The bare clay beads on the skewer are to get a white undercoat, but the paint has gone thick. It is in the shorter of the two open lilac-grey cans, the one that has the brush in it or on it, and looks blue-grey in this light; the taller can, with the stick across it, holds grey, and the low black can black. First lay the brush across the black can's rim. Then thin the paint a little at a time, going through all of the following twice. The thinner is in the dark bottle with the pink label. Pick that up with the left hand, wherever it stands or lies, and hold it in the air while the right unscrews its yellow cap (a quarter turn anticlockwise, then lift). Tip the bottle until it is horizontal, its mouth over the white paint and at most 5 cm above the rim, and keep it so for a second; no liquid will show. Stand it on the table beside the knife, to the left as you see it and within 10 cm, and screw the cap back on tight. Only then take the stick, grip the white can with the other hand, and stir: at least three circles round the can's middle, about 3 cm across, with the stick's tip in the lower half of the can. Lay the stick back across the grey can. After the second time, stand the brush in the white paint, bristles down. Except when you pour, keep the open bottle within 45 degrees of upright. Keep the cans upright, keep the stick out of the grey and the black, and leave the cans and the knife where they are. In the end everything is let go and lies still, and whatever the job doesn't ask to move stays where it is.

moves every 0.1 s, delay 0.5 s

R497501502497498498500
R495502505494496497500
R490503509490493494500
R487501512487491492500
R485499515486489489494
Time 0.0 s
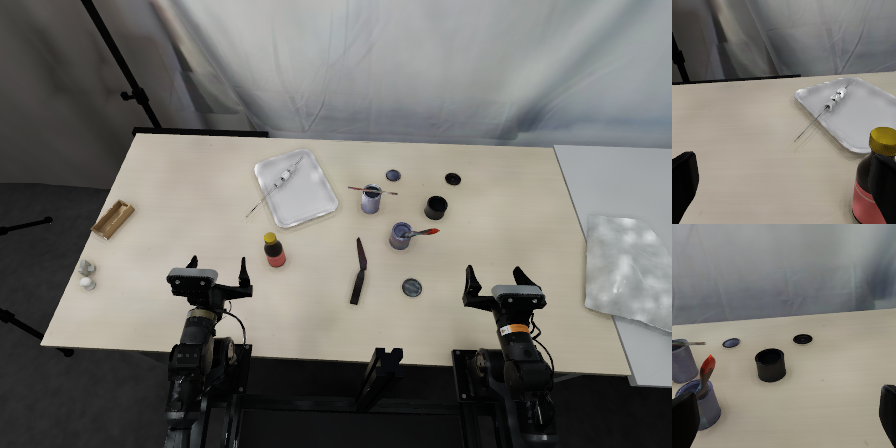C559 R586683333500521598600506499100 L434687341497519598599511501100

R484499518486488488494
R484501519485488488487
R484502520485487488490
R483503521485487488483
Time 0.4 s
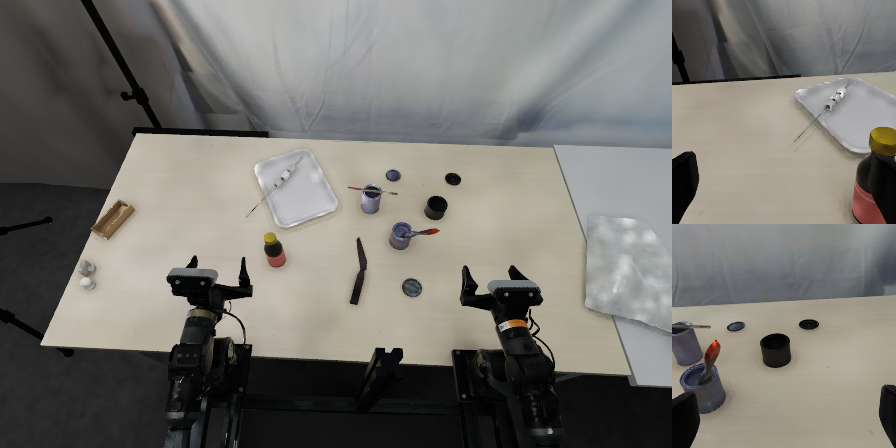C559 R583686335495532594600504504100 L434687341497519598599511501100

R482506520484486489488
R482507520484487489482
R482507520484486489487
R482508521484487490483
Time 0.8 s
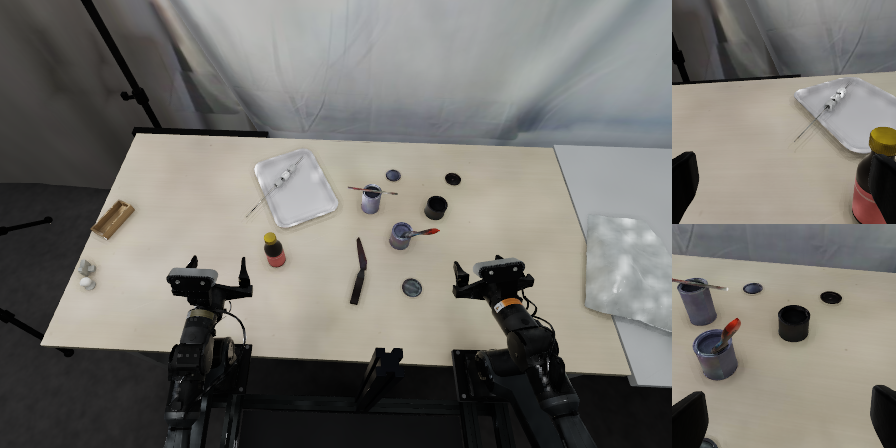C559 R578686340488550586598494517086 L434687341497519598599511501100

R483509521483486489489
R483511521483486490488
R483512521483485490492
R483512521483485490494
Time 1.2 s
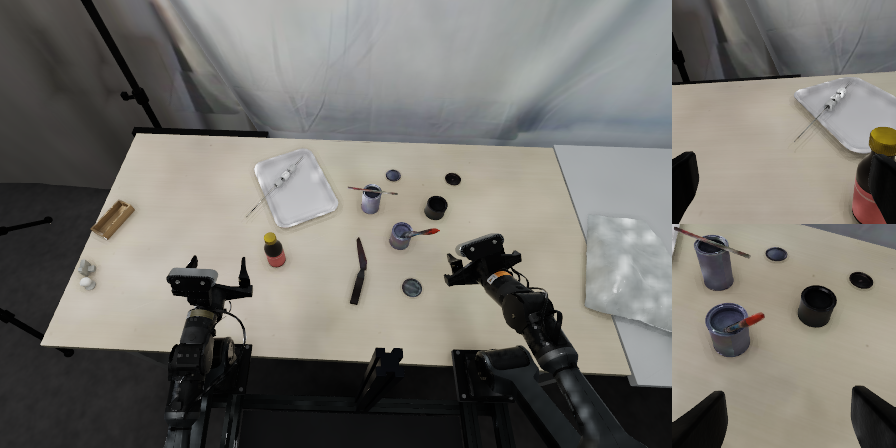C559 R572688347482566573594489533063 L434687341497519598599511501100

R483512521483485490500
R483512520483484491500
R485512519484485491500
R490510512488488493500
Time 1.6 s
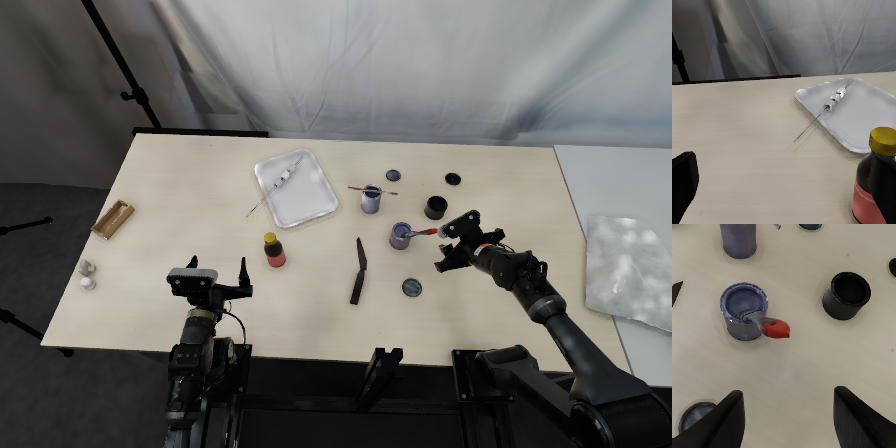C559 R567691354481581556586486549045 L434687341497519598599511501100

R492509510490490494500
R493508509491491494500
R494507509492491495500
R495507508493492495500
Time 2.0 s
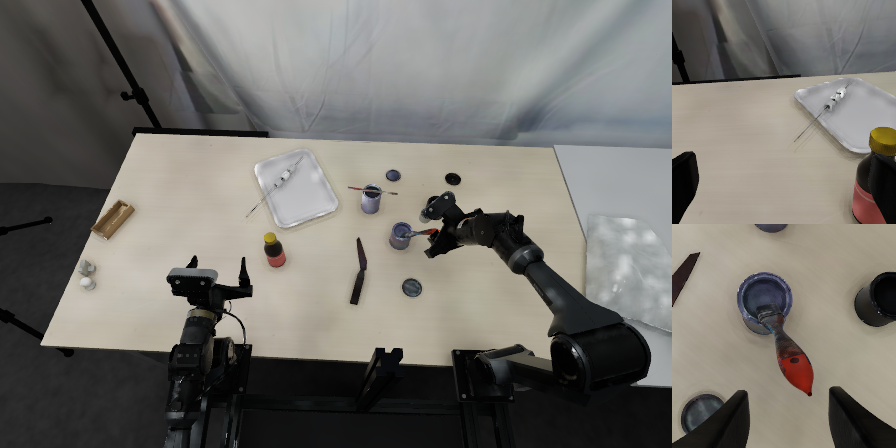C559 R561695362481591536576490565044 L434687341497519598599511501100

R498505504495494496500
R498504504495495497500
R498504504495495497500
R497505505495494496500
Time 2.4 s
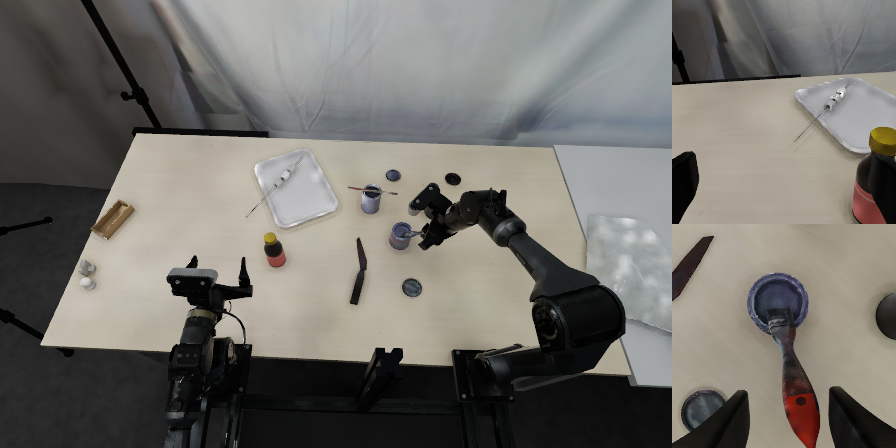C559 R558697366482595525569494572044 L434687341497519598599511501100

R496505505495494496500
R498504504496495496500
R500503502497496497500
R501502501498497498500
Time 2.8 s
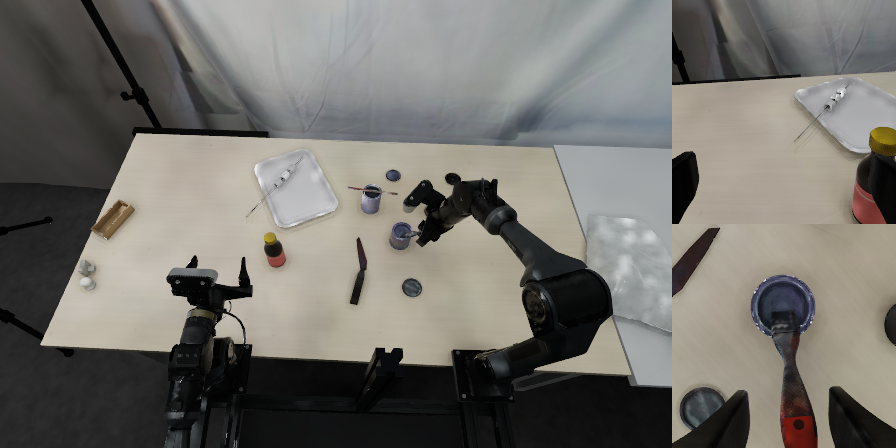C559 R557698367483597519565496576044 L434687341497519598599511501100

hold
hold
hold
hold
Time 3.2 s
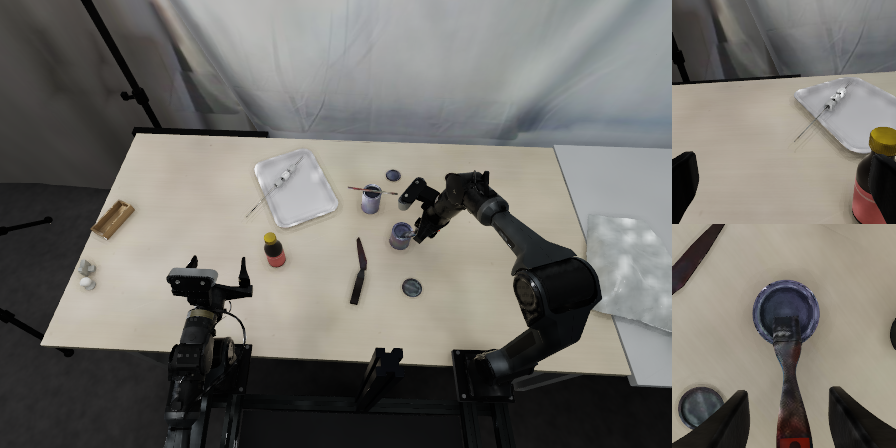C559 R556699369485598515562498578044 L434687341497519598599511501100

hold
hold
hold
hold
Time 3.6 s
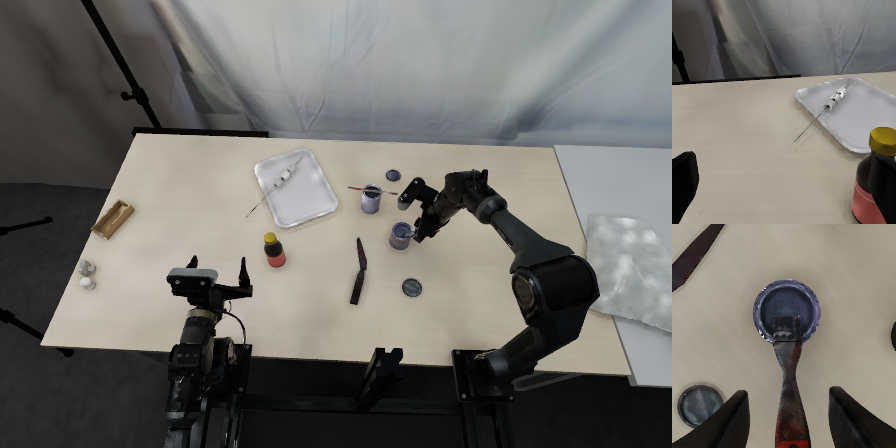C559 R556700369485598514561498579044 L434687341497519598599511501100

R499510501
R498520503500499500500
R497527504
R496529505
R496525504
R495520504
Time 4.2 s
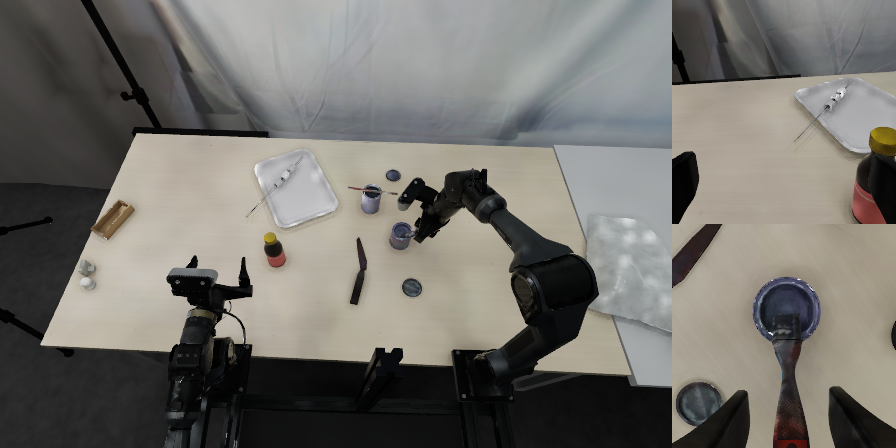C559 R556700369486598513560498580044 L434687341497519598599511501100

R496512502
R497507501
R497503500
R497502500
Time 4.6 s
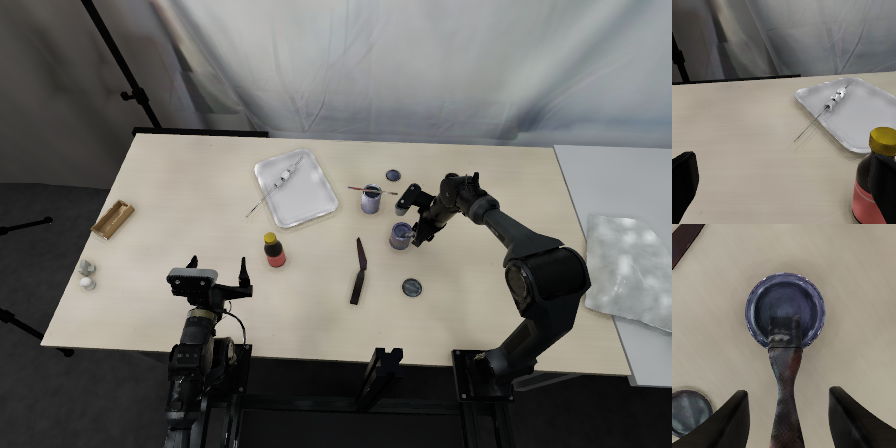C559 R556709370487598512559498581044 L434687341497519598599511501100

R497502500
R498502500
R498502499501500501460
R499502499501500500460
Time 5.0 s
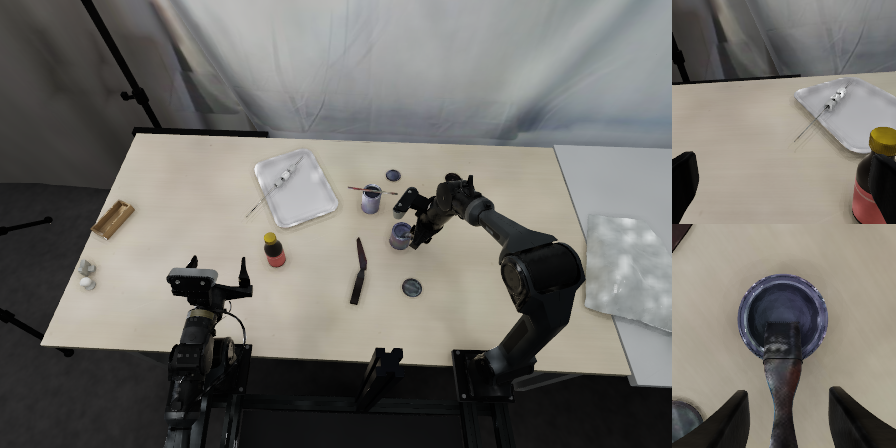C559 R556711371487598512559497581044 L434687341497519598599511501100

R499501499500500500472
R500501500500500500493
R500501500500500500495
R500501500500500500495
R500500500500500500495
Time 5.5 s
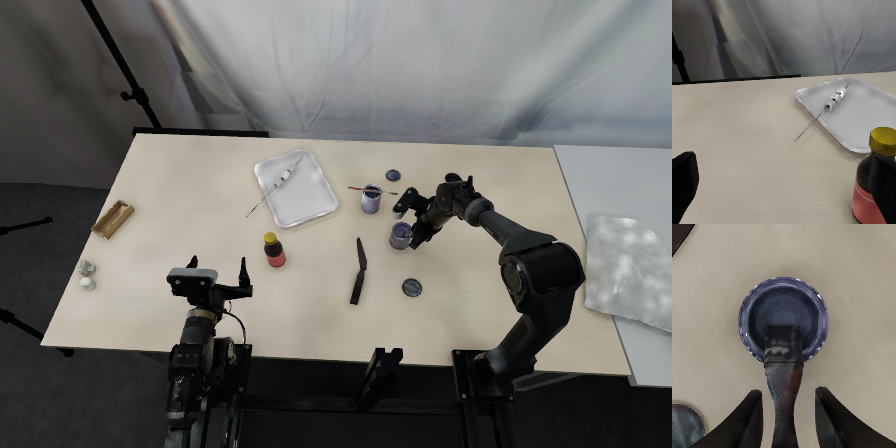C559 R555711371487598513559497581008 L434687341497519598599511501100

R502492498
R503484497
R505474495
R507465494
R510457494
R512452494
R513455497503502499495
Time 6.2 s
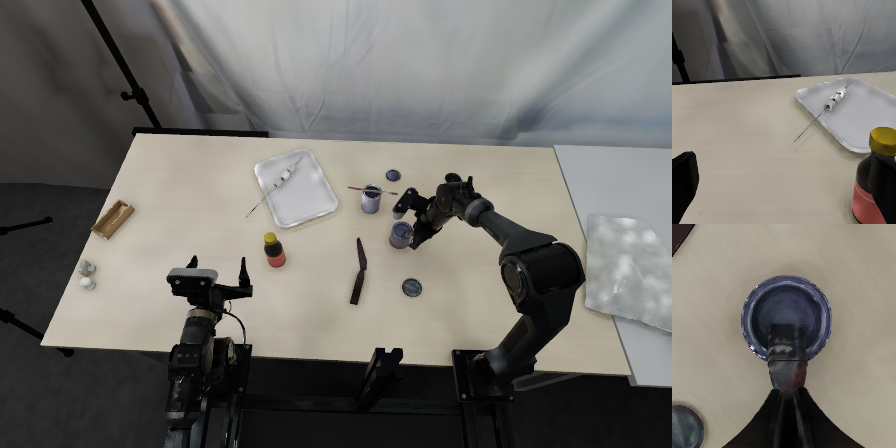C559 R555711371486598513559497581007 L434687341497519598599511501100

R514460500505502499495
R517474508511505498495
R520484515515508497495
R521494522520510496495
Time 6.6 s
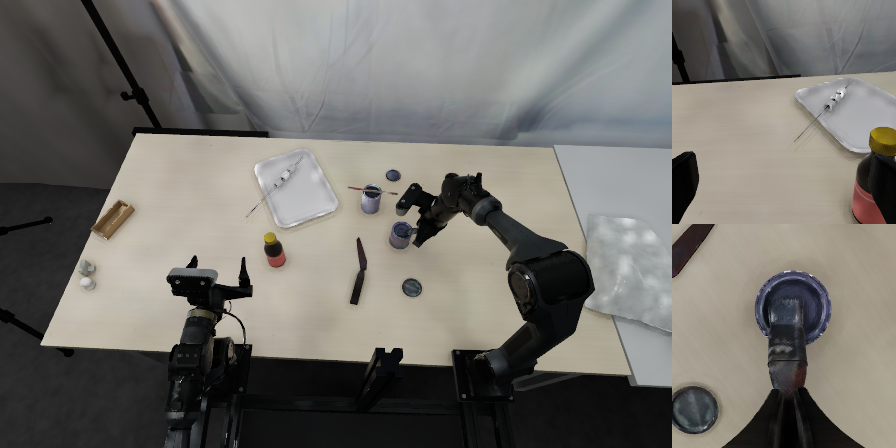C559 R556701368486598512559499581007 L434687341497519598599511501100

R521500527523510496495
R520505528524510497495
R517507528525509499495
R515509527526508501495
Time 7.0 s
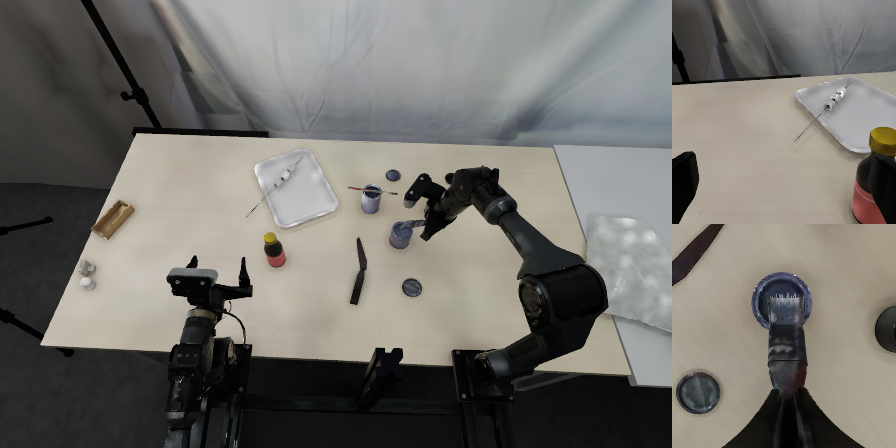C559 R559694369487597520561492579007 L434687341497519598599511501100

R513510527527506503495
R513509528526503507495
R513507530524500511495
R513504528519498511495
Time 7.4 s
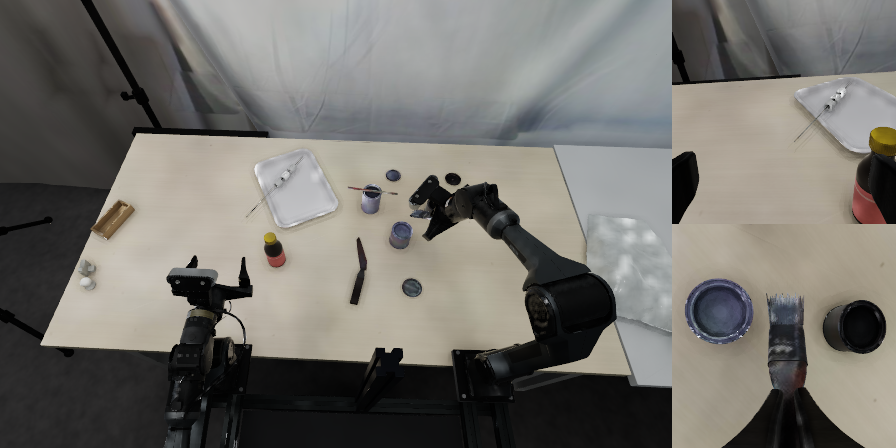C559 R566699376495591542568473568007 L434687341497519598599511501100

R508502521512496511495
R506502519510492513495
R507504518508489516495
R509505518507487518495
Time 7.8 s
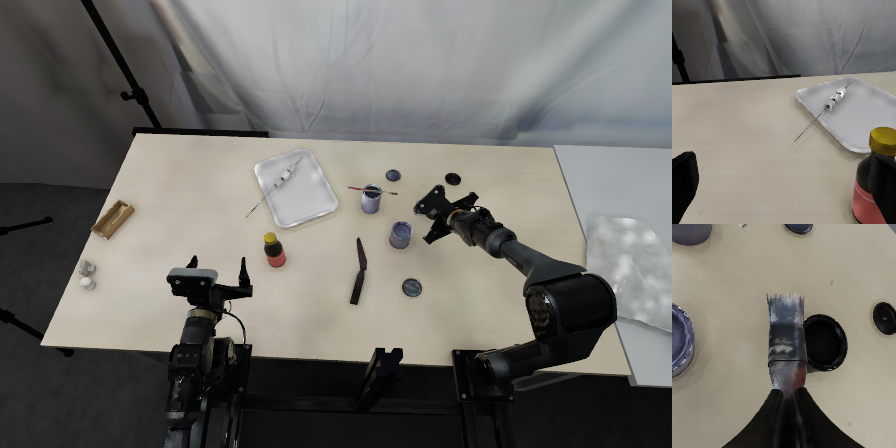C559 R570705383493576565573460555007 L434687341497519598599511501100

R512503517504486519495
R513500517503484519495
R515497516502483518495
R515496513501483518495
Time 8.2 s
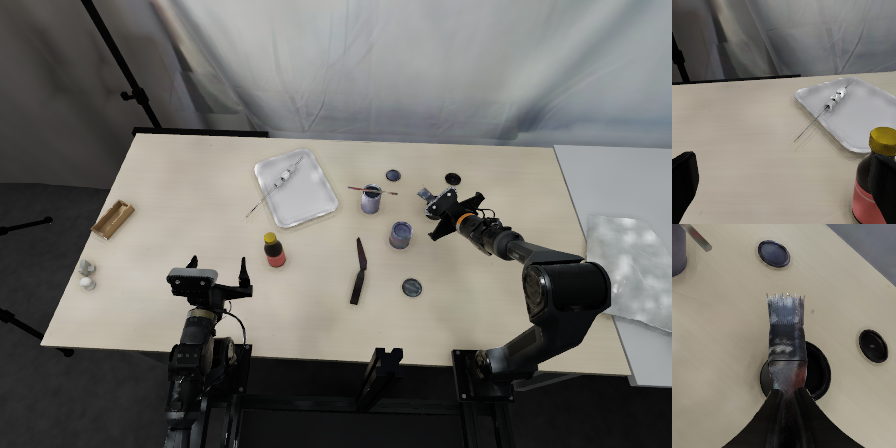C559 R573708389479565573575463555007 L434687341497519598599511501100

R516497510500484517495
R516500507500485515495
R513506505500488511495
R510509503500492507495
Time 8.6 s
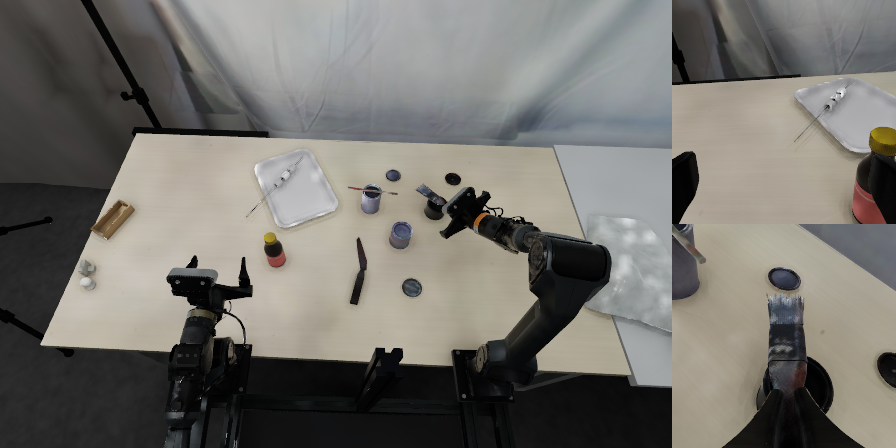C559 R577711394454556570573478565007 L434687341497519598599511501100

R507510503500495503495
R506507503501497502495
R506505503
R506505503
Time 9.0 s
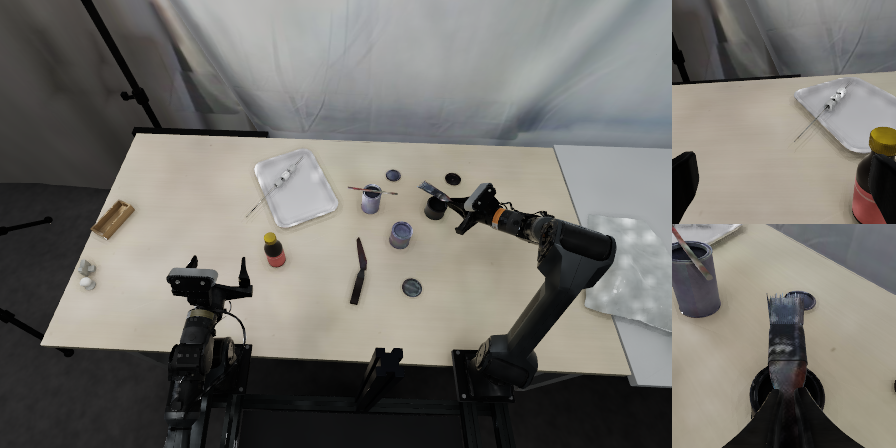C559 R582712396434545560564491576007 L434687341497519598599511501100

R506505504
R506505504502500498495
R506504505502501498495
R507500505503501498495
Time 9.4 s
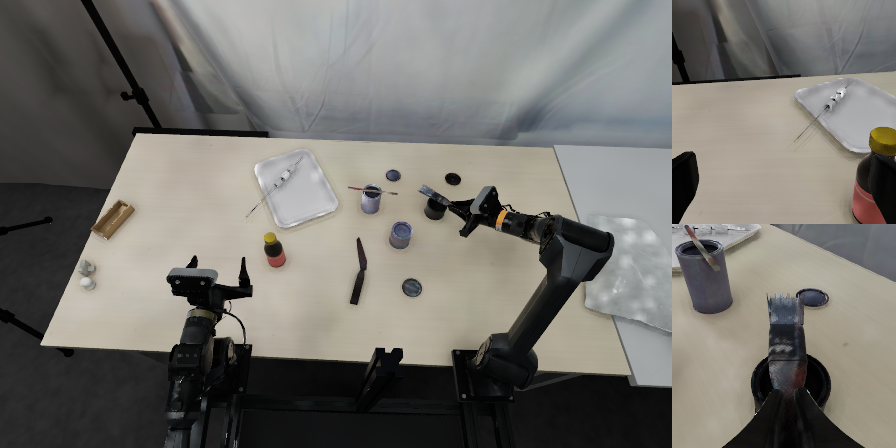C559 R582716396429542557561496579007 L434687341497519598599511501100

R507499506503501498495
R507498505502501498495
R507498505
R507497505
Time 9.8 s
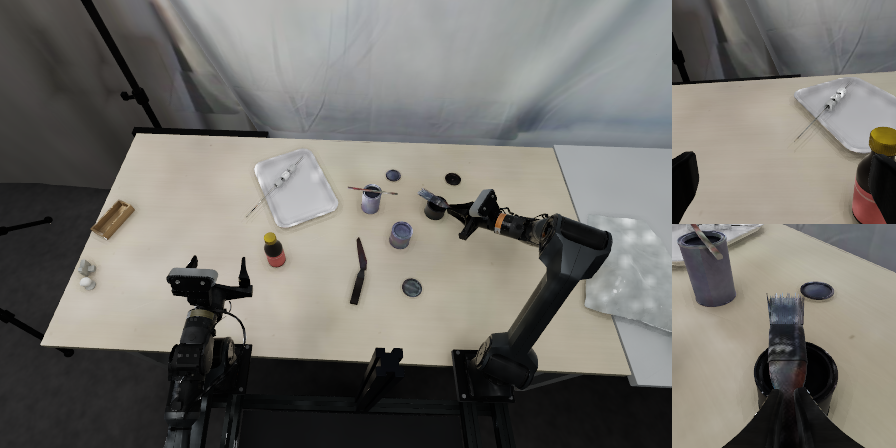C559 R582719396429543556560496580007 L434687341497519598599511501100

R507497505
R506498504
R504498503
R502499502
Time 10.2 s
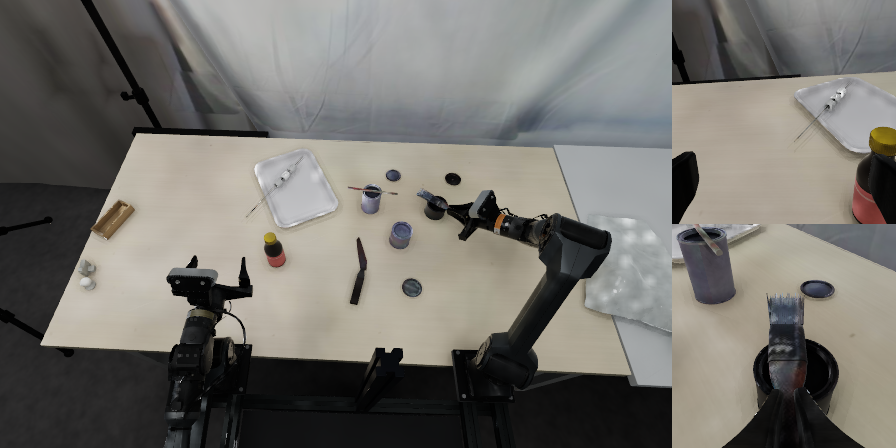C559 R582719396429542556560495580007 L434687341497519598599511501100

hold
hold
hold
hold
hold
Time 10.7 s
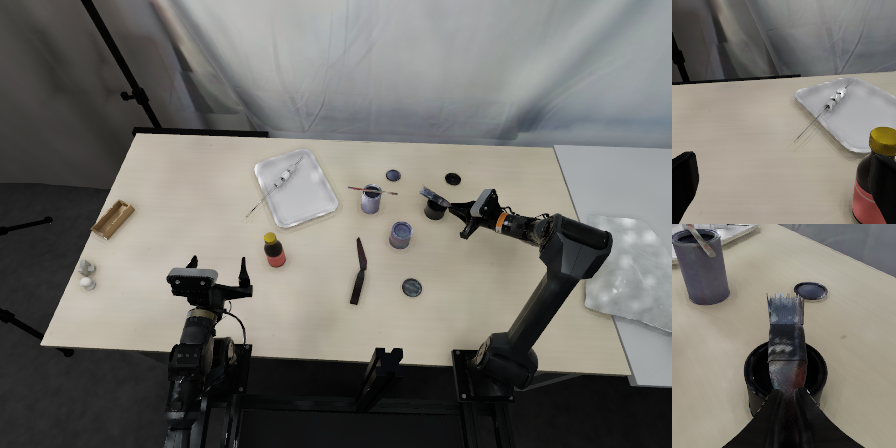C559 R583718397430542557561494579007 L434687341497519598599511501100

R499504499
R499508498
R499511498
R499513498
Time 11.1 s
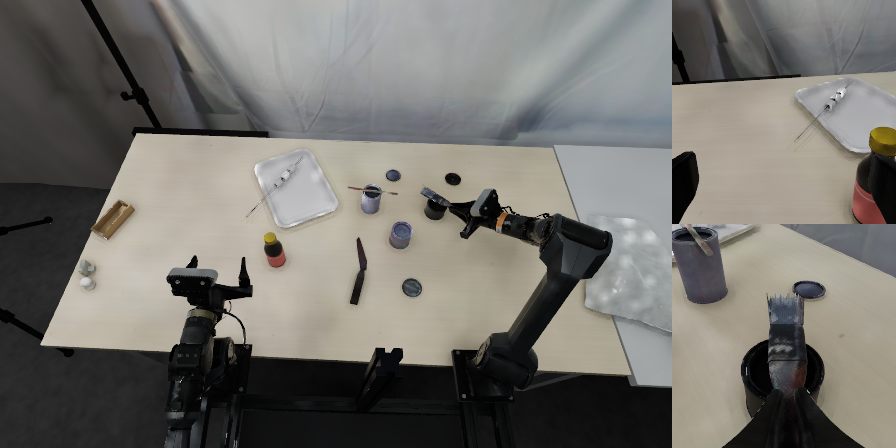C559 R584719397430543557561494579007 L434687341497519598599511501100

R499511498
R499507499
R499505499499500502531 L501501500499502503500
R499504499499500502531 L503502500498503506500
R499504499500500501522 L505504501496506511500
R499502499 L507505501494508516500
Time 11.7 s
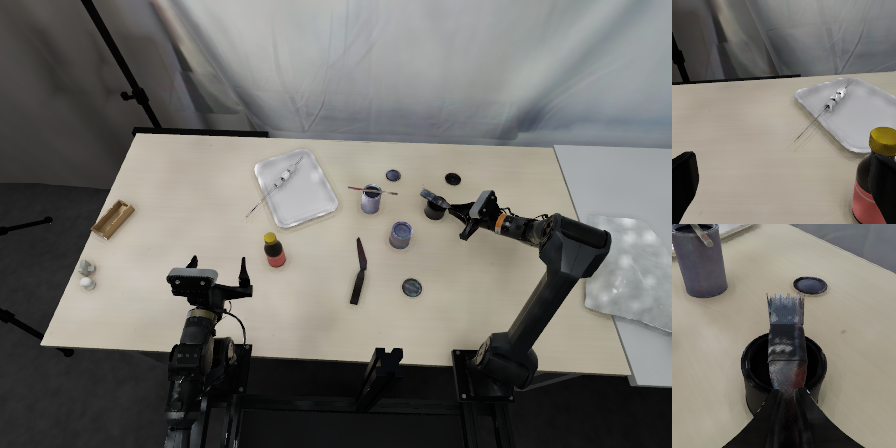C559 R583721397430543557560493579007 L434687341497519598599511501100

R502498497 L508506502492510520500
R505494494 L508505502492511521500
R507492492 L508505502492512521500
R506490490 L508505502492512521500
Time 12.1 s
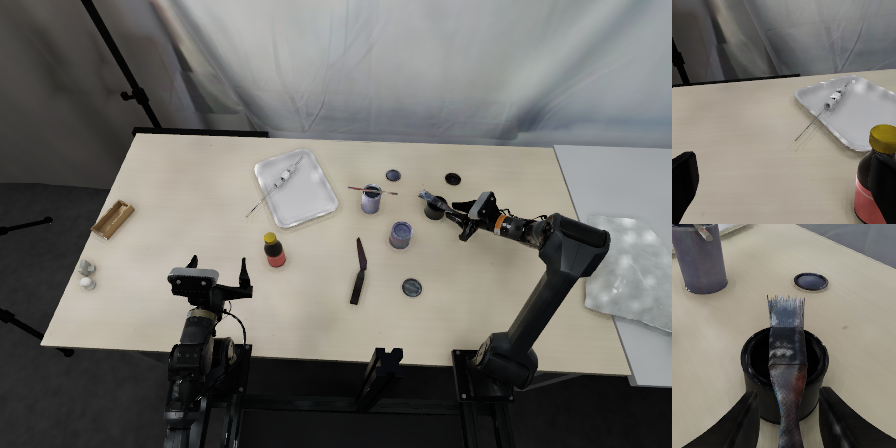C559 R583722397430543557560493579036 L435687341498520598599515499100

R505488490 L507505502492512522500
R504488491 L506505502493512522500
R501491493 L506506502493513522495
R499494494 L506506502493513521495
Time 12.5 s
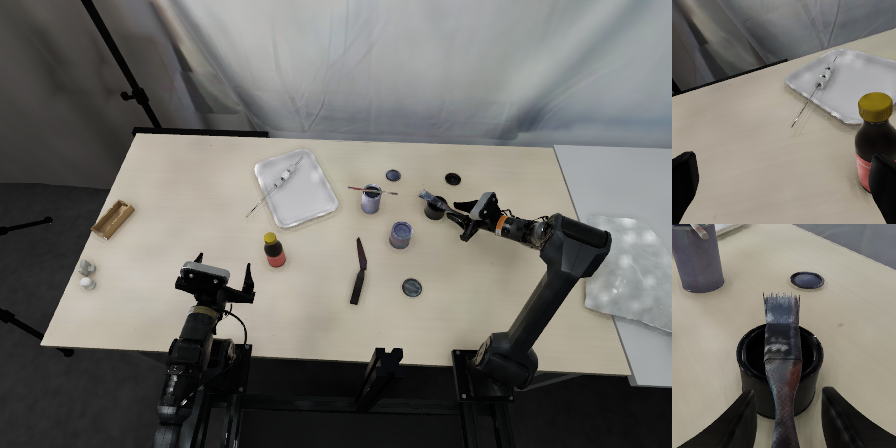C559 R585722396431543558561493579036 L437690342504528596593535486100

R497496495 L506506502493513521494
R497496496 L506506503493513521500
R497496496 L505506503493513521495
R497496497 L505506503494513522500
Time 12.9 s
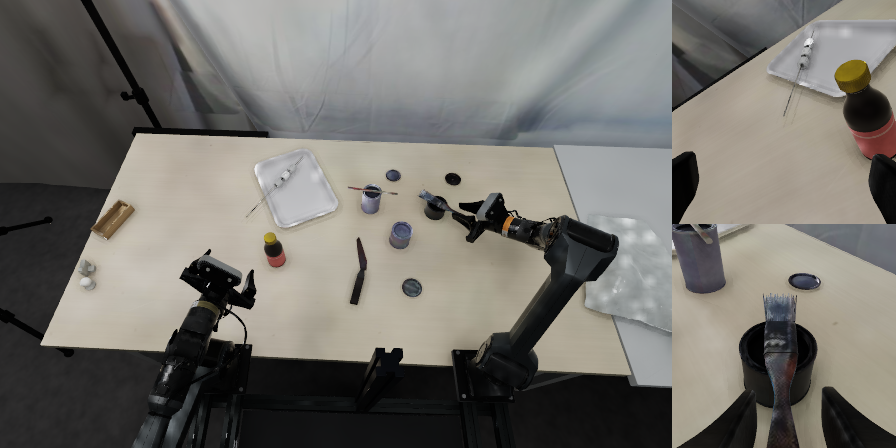C559 R588719395431542558561493579036 L439693342509537592579554471098

R498497497 L505507503494513522495
R499498498 L506507503494512522500
L506507503494512522495
L505507504494511522500
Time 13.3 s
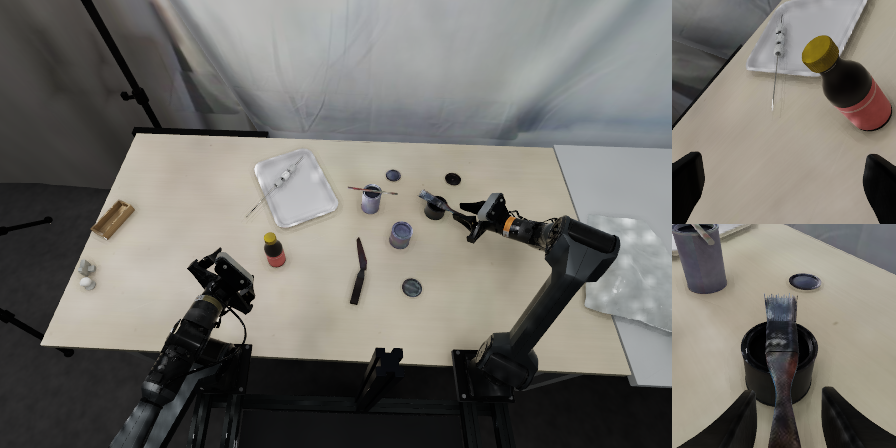C559 R588719394430542558561493579036 L441695342512546588560567456092

L504507504495510521495
L503507504496509521500
L504507503496510521495
L505507503496510521500
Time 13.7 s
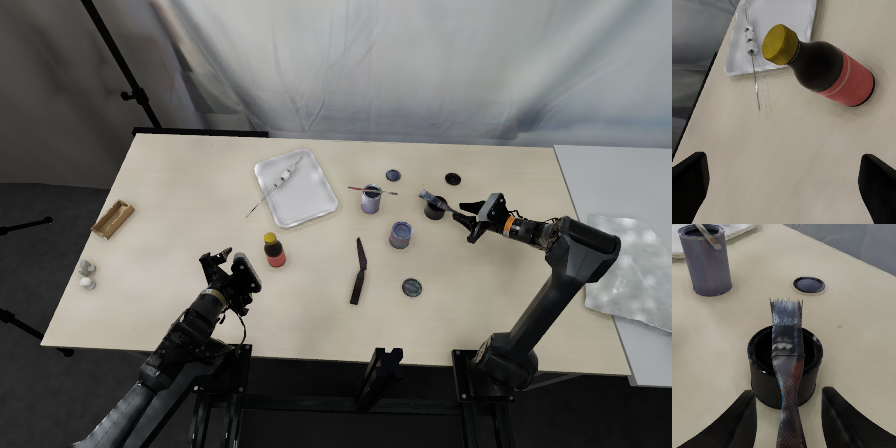C559 R587718393430542557560493580036 L443699342514556582535575443086

L506506503497510521500
L507506503497510521500
L507506503498510521495
L507506503498510522495
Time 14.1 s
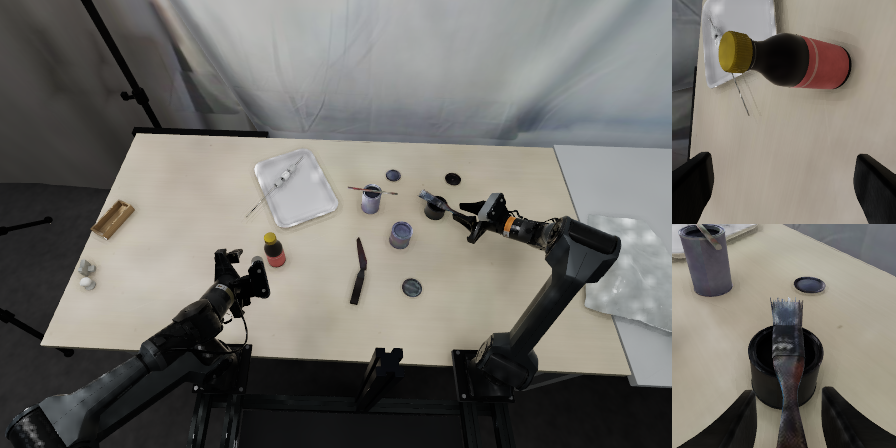C559 R587718393430542557560493579036 L445702343510563577509577436081

L509506502498510522500
L509506502498511521500
L509506502499511521500
L510506502500511522500
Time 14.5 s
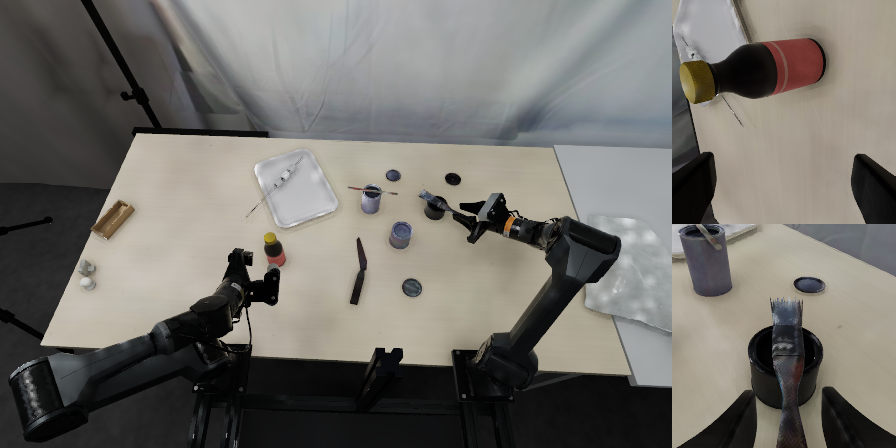C559 R587718393430542557560493579036 L447705343505568573482573434077

L510505503501511523500
L510504504501511523500
L511503507501511523500
L511503508502511523500
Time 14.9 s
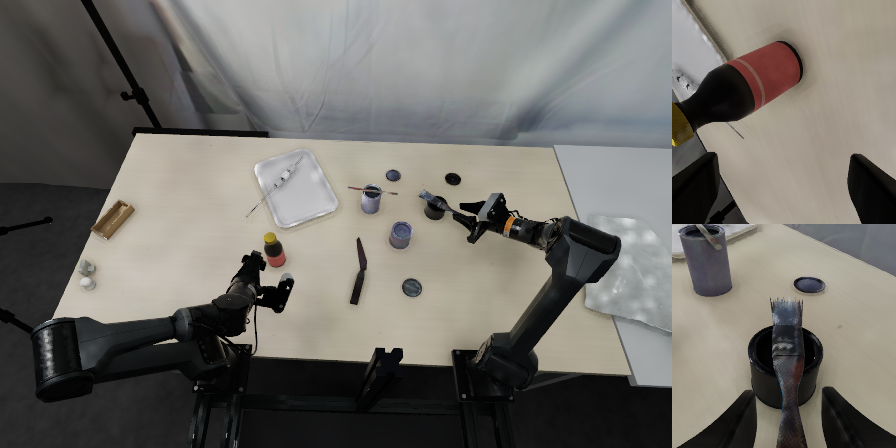C559 R587718393430542557560493579036 L450708342498571571458564435075

L512503511502511523500
L512503513502511524500
L512503517502511524500
L512504519502512524500
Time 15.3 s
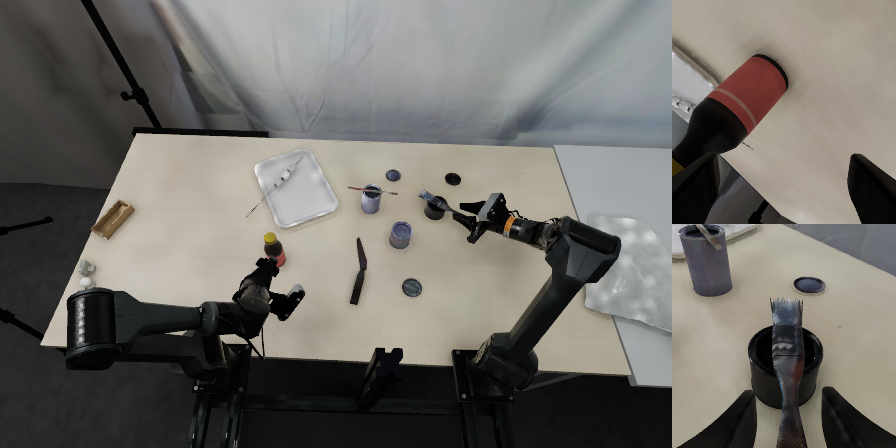C559 R587718393430542557560493579036 L453711343490570571437550441075

L509505519503511522500
L507504518503509519500
L504502516503507516500
L503500513502505512500
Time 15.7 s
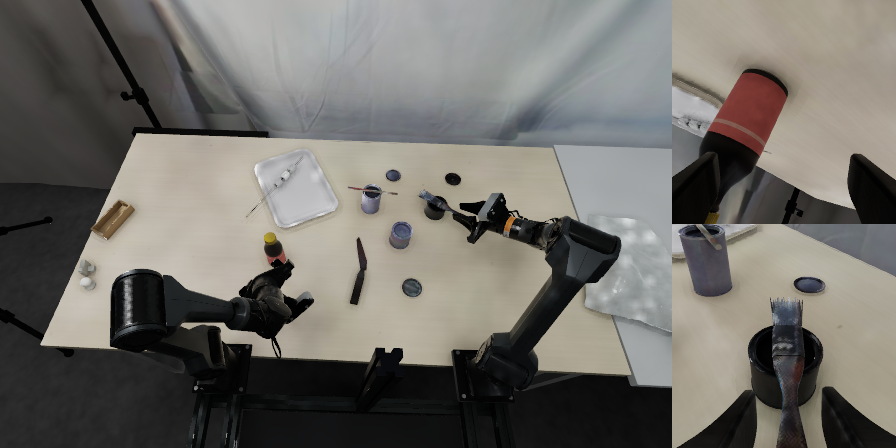C559 R587718393430542557560493579036 L457714346481567572420532449075

L502499512502504511500
L501500511502503510500
L501500511503503511500
L501500511503503510500
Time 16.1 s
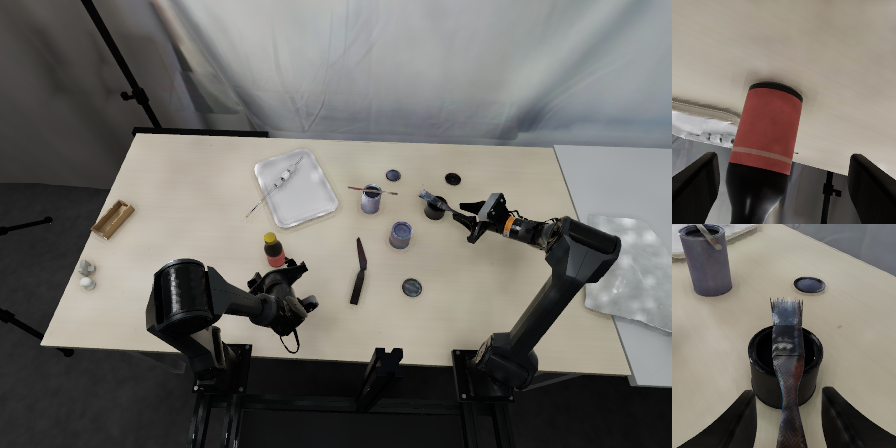C559 R587718393430542557560493579036 L460717350477562575410515460075

L501499511503503510500
L500498509502503507500
L500497506502502505500
L499496504502501503500
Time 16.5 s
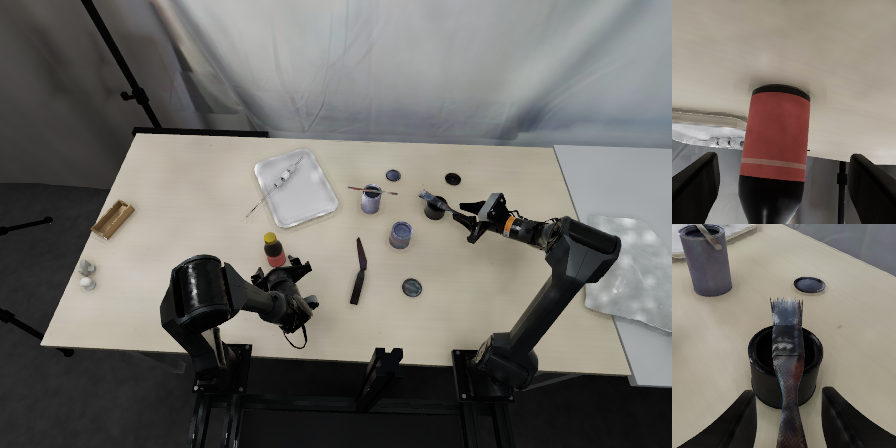C559 R587718393430542557560493579036 L461718353474559576407507463075

L499496503502500503500
L499497503502500503500
L499497503502500503500
L499497503
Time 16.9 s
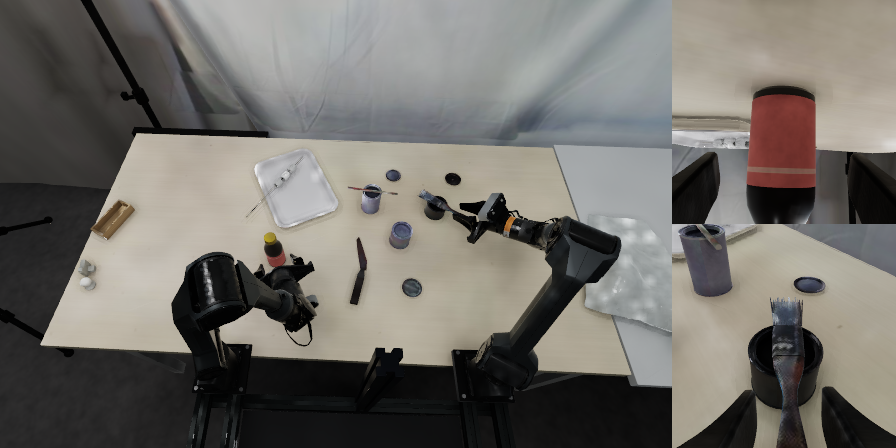C559 R587718393430542557560493579036 L461719355473557577406502466075

L500498502
L500499501
L500499501
hold
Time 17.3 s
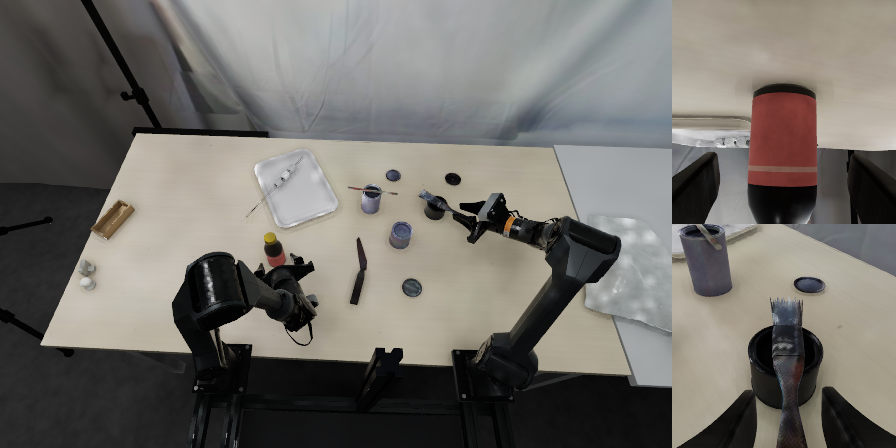C559 R587718393430542557560493579036 L461719355472556578406500466075

hold
hold
hold
L497505509
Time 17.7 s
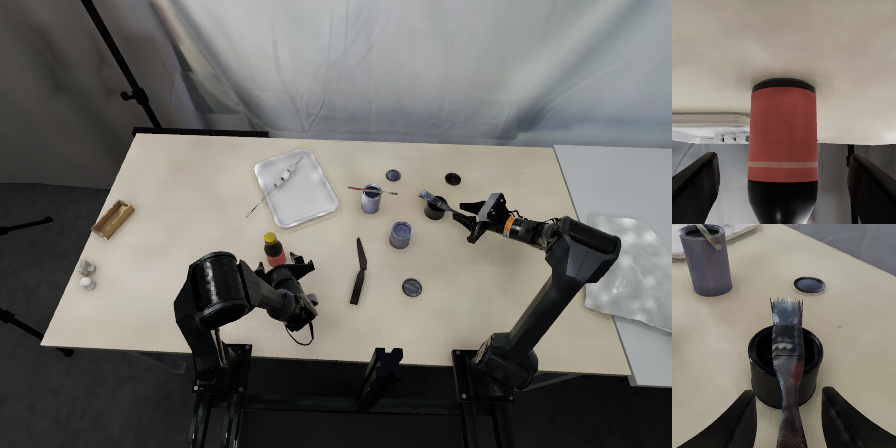C559 R587718393430542557560493579036 L461718355471555578406500466075

L494509519501500500500
L493513524
L495516523
L497516519499501497500
L498515515499501497500
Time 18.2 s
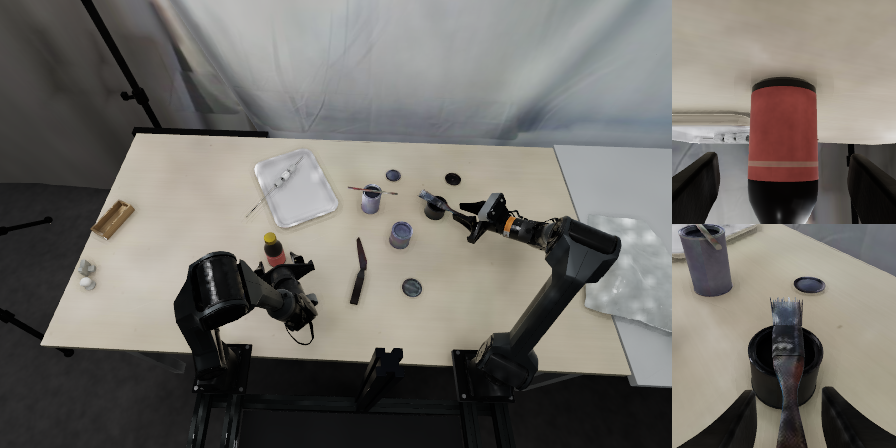C559 R587718393430542557560493579036 L460718356471555578406499466075

L500511508499501497500
L502507503
L502505499
L502505498
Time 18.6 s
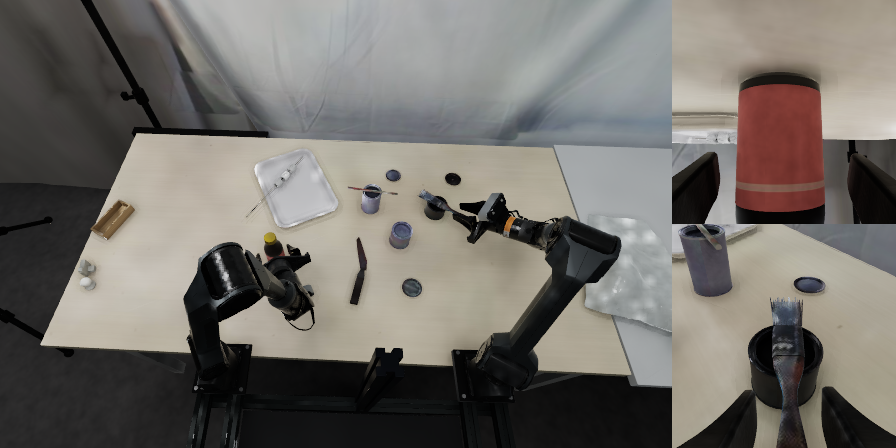C559 R587718393430542557560493579036 L457721364470553579406498466075

L501505498
L501505498
L501504498
L500502499
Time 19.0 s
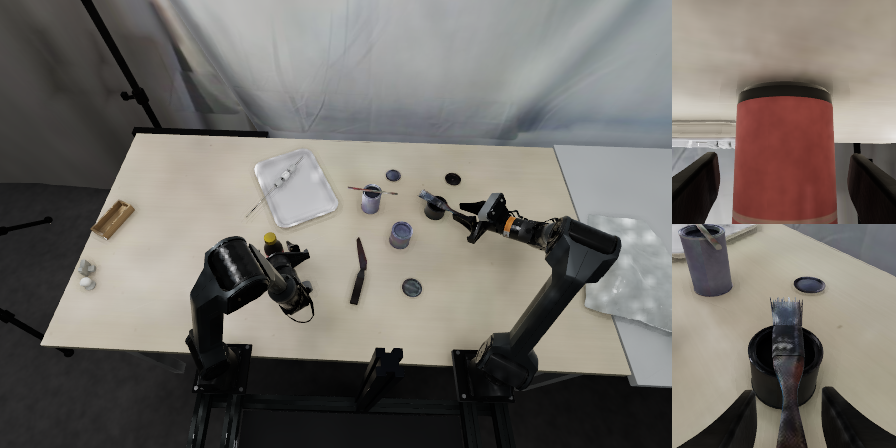C559 R587718393430542557560493579036 L457723367471553580406499467075

L500501499500500500460
L500500499500500500460
L500500499500500500460
L499500500500500500460
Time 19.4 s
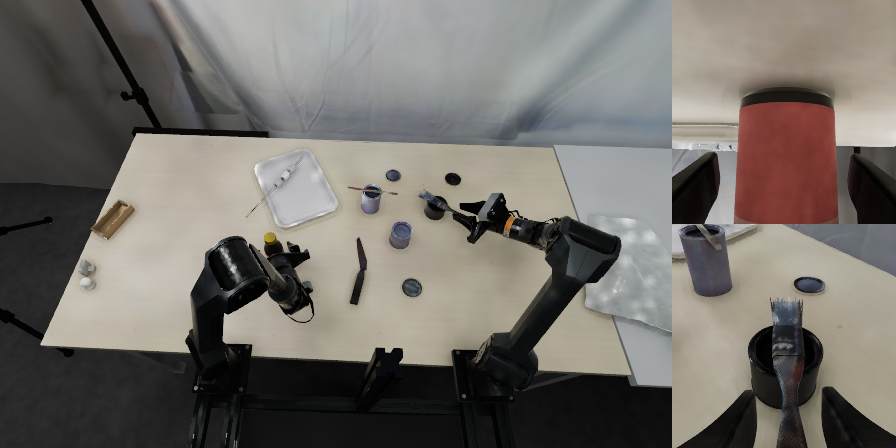C559 R587718393430542557560493579036 L457724366472554579406500467075

L499500500500500500460
L500500500500500500460
R499488500 L500493499
R499476500 L500486499
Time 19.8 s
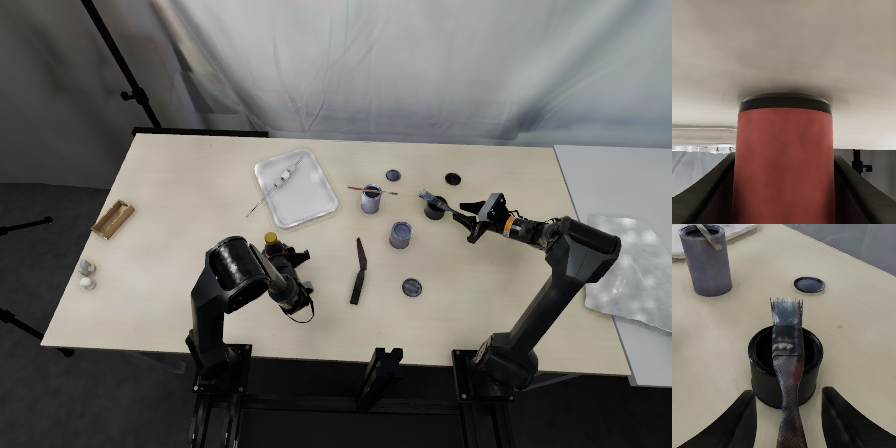C559 R587718393430542557560493579036 L458724366472554579406500466049

R487469497498505500500 L500477499
R474468493497509499500 L498469500
R464478489495512498500 L503472500501500501490
R461487488494514498500 L508478500501502501490
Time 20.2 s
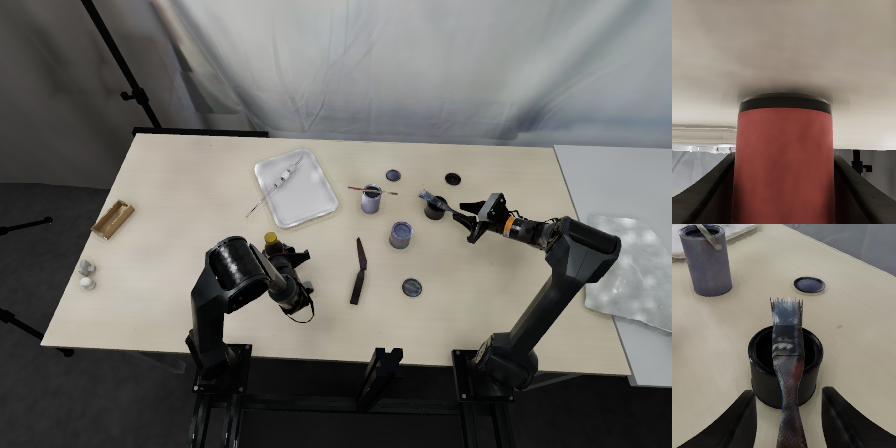C559 R587717393430542557560493579036 L458724366472555579406500466049

R463493487493516497500 L513482499502503501490
R477497492495512498500 L511485500502503500490
R478497491495512498508 L516487499503504501490
R475496488494512497508 L521488498503506502490
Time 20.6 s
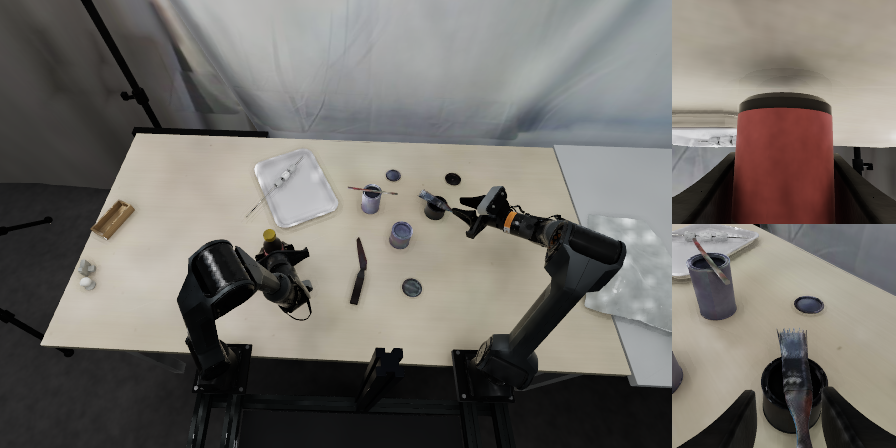C559 R581707391434544561565494576036 L457718366472556578406499466049

R468494484493514497505 L526489497503508502490
R477496489495511498500 L518490499503505502490
R479495488495511498506 L520491498503505503490
R477494485494512498506 L524491496503507503490
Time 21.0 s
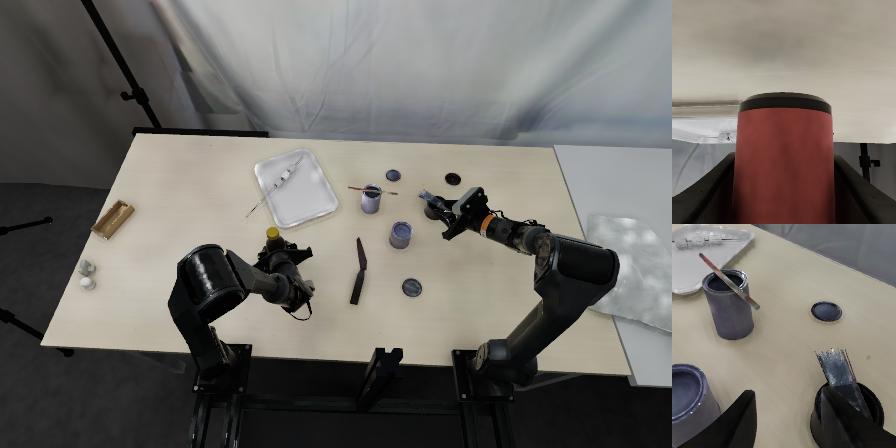C559 R570704387443549566574496567039 L461716365474557578405498470049

R470492481492513498500 L530491494503509504490
R480495487494510499500 L521492497503506503490
R481495485493510499505 L522492497503506503490
R479493481492510498505 L525492496503507504490
